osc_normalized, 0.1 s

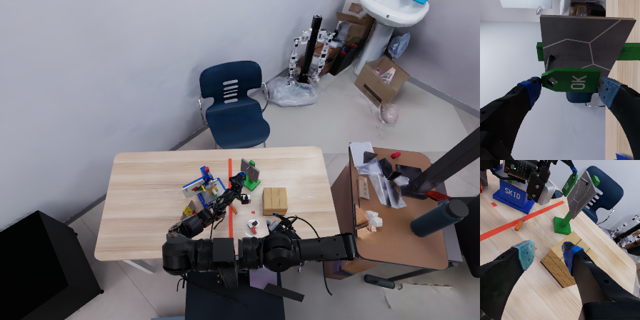R 193 -174 228, 81 48 -34, 58 -70 41, 30. L 405 -63 191, 83 -55 -9, -9 4 -100, 63. Camera -178 -35 1368, 50 -1 -87, -3 -100 0

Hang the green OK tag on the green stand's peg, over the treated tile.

[0.000, 0.000, 0.000, 0.000, 0.000, 0.000, 0.36, -0.001, 0.003, -0.001, 0.000, 0.000, 0.000, 0.53]
